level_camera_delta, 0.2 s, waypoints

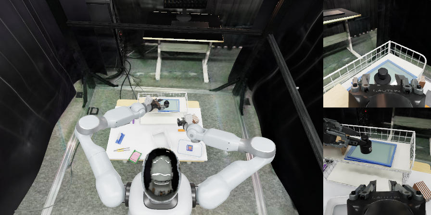R 149 1150 693, -18 67 72, 97 0 25, 28. L 42 1138 830, 63 51 59, 68 0 -73, 59. Camera 1406, 1 82 57, 100 -1 0

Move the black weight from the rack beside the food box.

R500501500500500500499 L508506508500500500499
